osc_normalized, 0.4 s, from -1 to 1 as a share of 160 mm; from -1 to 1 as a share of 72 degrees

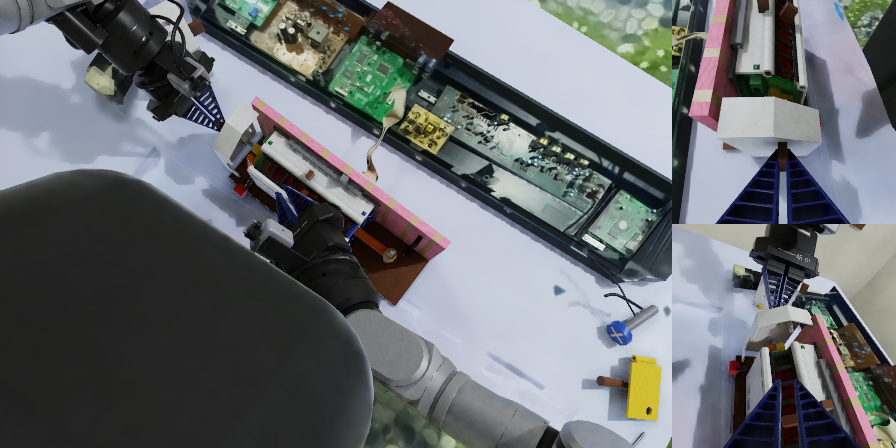R 267 100 172, 40 83 -39, 87 -21 44, 14. L 312 255 122, -7 -73 -68, -100 10 0, 8. Camera 145 -71 989, 15 10 -98, 54 -84 0

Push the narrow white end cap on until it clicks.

[0.000, 0.000, 0.000, 0.000, 0.000, 0.000, 0.70, 0.001, -0.040, -0.010, 0.000, 0.000, 0.000, 1.00]
